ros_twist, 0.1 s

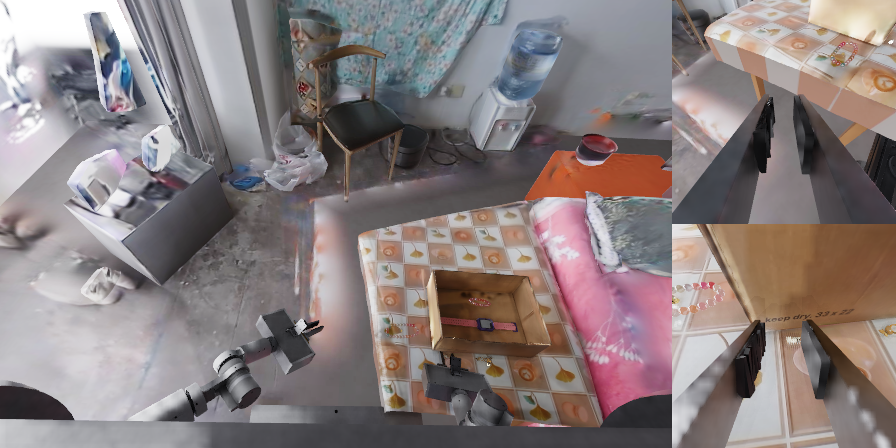R 376 -332 44, 77 -13 -63, -17 -98 0, 26. L 445 60 100, 51 -67 -54, -79 -61 0, 14. Base. Camera 64 0 1046, 64 1 -77, 1 -100 0

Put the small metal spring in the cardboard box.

right_twist: {linear: {x: 0.020, y: -0.052, z: -0.026}, angular: {x: -0.03, y: -0.12, z: -0.02}}
right_gripper: {position: 0.027}
left_twist: {linear: {x: 0.000, y: 0.000, z: 0.000}, angular: {x: 0.00, y: 0.00, z: 0.00}}
left_gripper: {position: 0.014}
cmd_vel: {linear: {x: 0.000, y: 0.000}, angular: {z: 0.00}}
